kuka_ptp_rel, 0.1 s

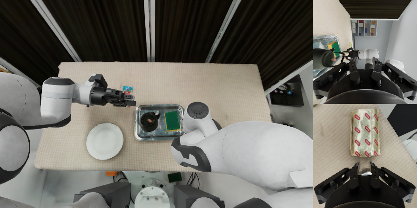R joints 26 6 -15 -161 -14 160 104, 336 -194 31, -8 -12 -99, -82 57 0, 34. L joints 11 18 1 -133 -74 81 18, 435 84 235, -11 -99 0, 0 0 100, 50. Camera 172 -27 876, 37 1 -93, 4 -100 0

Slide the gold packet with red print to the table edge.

R: PTP_REL {A1 -0.57, A2 -0.66, A3 -0.46, A4 -0.81, A5 -0.96, A6 0.19, A7 -0.12}
R: GRIP(33.9)
L: GRIP(50.1)
